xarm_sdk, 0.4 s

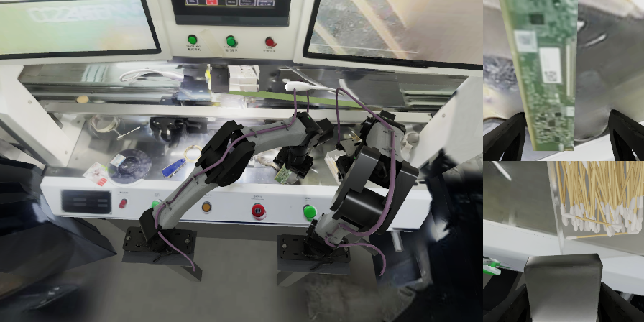R 209 -339 87, -1 1 -100, 26 -97 -1, 47. L 256 -169 19, -2 3 -100, -51 -86 -2, 60. Camera -178 -31 857, 48 3 -87, 5 -100 -1
right.set_servo_cartesian([208.9, -338.5, 87.0, -179.5, 0.3, 14.8])
right.set_gripper_position(441)
left.set_servo_cartesian([256.0, -169.0, 19.3, -179.1, 1.7, -30.5])
left.set_gripper_position(574)

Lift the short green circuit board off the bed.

right.set_servo_cartesian([208.9, -338.5, 87.0, -179.6, 0.3, 14.8])
right.set_gripper_position(338)
left.set_servo_cartesian([259.7, -172.9, 35.4, -180.4, 0.6, -30.0])
left.set_gripper_position(584)
